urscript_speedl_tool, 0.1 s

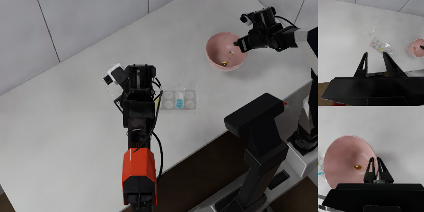R 280 1304 953, -51 74 44, 80 21 57, 8. L -80 1114 636, -23 75 62, 80 -22 56, 36. Camera 1393, 0 88 47, 100 0 0

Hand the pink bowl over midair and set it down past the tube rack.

speedl(in_tool([-0.033, 0.011, 0.031, 0.00, -0.05, 0.01]), a=5) # right
rq_move(255) # right
speedl(in_tool([0.000, 0.000, 0.000, 0.00, 0.00, 0.00]), a=5) # left
rq_move(155) # left
